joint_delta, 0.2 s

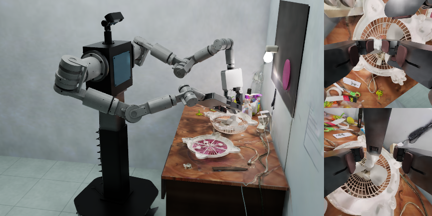R joints 156 -110 -120 -39 44 45 -51, 708 294 143, 53 71 -46, 85 -40 34, 101. L joints -154 -92 114 -59 -27 106 8, 723 326 115, 19 -14 -97, -57 -82 0, 21. Camera 947 -1678 862, -32 88 -34, 94 34 0

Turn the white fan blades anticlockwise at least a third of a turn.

R499499500511510494488500 L504499502504502495499499
